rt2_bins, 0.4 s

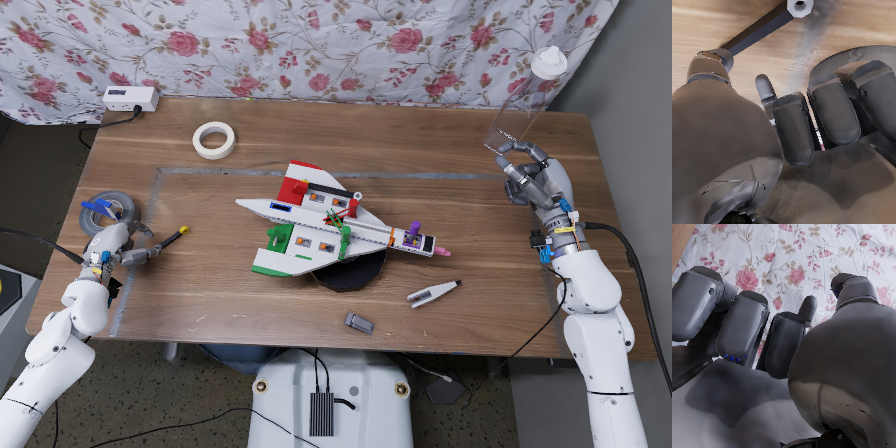R 594 -302 334, 44 89 12, -87 40 28, 21, tips -37 -152 231, -34 -179 232, -13 -144 135, 8 -147 132, 28 -154 129. L 517 445 51, 27 -28 -92, 75 66 2, 28, tips -60 147 225, -59 184 225, -25 147 126, -5 154 128, 13 161 121. Camera 149 4 947, 43 0 -90, 2 -100 1

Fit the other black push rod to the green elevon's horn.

0 128 128 128 128 128 128 193 128 128 128 128 128 128 128 128 128 128 128 128 128 128 128 133 125 110 129 128 128 174 128 128 128 128 128 128 128 128 128 128 128 128 128 128 128
